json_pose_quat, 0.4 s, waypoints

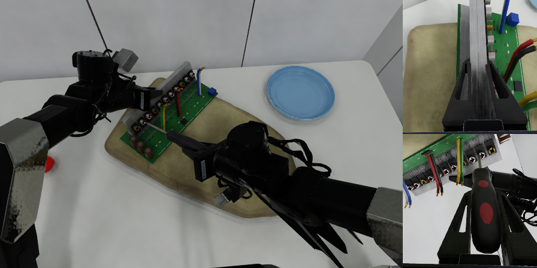R 303 9 147, 58 67 -46, -56 74 38, 26. L 486 88 106, 50 -70 -52, -63 -70 34, 16. Camera 62 6 646, 48 -4 -88, -7 -100 0
{"right": {"position": [0.303, 0.009, 0.147], "rotation": [0.416, -0.176, 0.835, 0.313], "gripper": 0.026}, "left": {"position": [0.486, 0.088, 0.106], "rotation": [0.307, 0.839, -0.235, 0.382], "gripper": 0.016}}

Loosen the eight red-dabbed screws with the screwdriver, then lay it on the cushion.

{"right": {"position": [0.291, -0.006, 0.160], "rotation": [0.389, -0.104, 0.841, 0.362], "gripper": 0.000}, "left": {"position": [0.482, 0.082, 0.104], "rotation": [0.313, 0.844, -0.238, 0.366], "gripper": 0.000}}
